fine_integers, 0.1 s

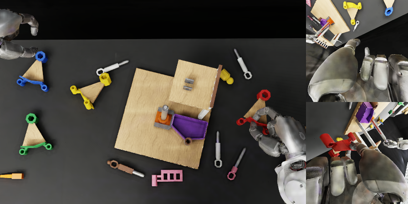R 403 -233 121, 38 60 -71, -84 54 0, 2, tips -42 -89 189, -40 -96 189, -26 -77 96, -8 -80 90, 10 -86 79. L 565 331 251, 3 -26 -96, 99 12 0, 30, tips -48 76 194, -46 114 194, -25 79 99, -6 81 93, 14 87 84. Camera 260 33 1030, 20 0 -98, 2 -100 0
40296,-23316,12116,-11635,21121,4772,179,-4225,-8884,18931,-3984,-9630,18926,-2644,-7714,9574,-827,-8006,9021,994,-8626,7911,56484,33059,25065,19426,21918,-2584,3016,-4776,7596,19396,-4599,11403,19425,-2479,7942,9859,-557,8110,9312,1384,8676,8356

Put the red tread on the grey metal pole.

40422,-21150,16055,-12343,20615,5389,0,-4225,-8884,18931,-3982,-9625,18923,-2645,-7714,9573,-829,-8010,9017,989,-8634,7904,56485,33048,25070,19437,21908,-2602,3211,-4768,7632,19386,-4569,11325,19400,-2476,7938,9865,-556,8110,9313,1384,8676,8356
